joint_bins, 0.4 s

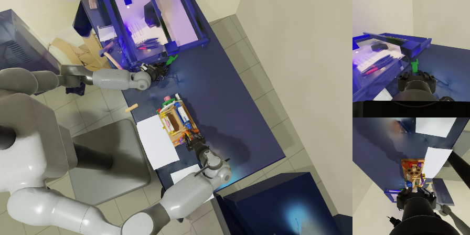R joints 29 51 -82 51 -123 -8 73, 592 -131 226, -7 71 -70, -99 -12 -2, 24. L joints 34 -67 4 -67 -59 14 -55, 662 351 17, 67 47 -57, 56 -83 -3, 24. Camera 461 -308 1344, 9 23 -97, 93 -36 0

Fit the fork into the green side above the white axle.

128 128 128 128 128 128 128 68 137 124 134 104 134 129 115 0
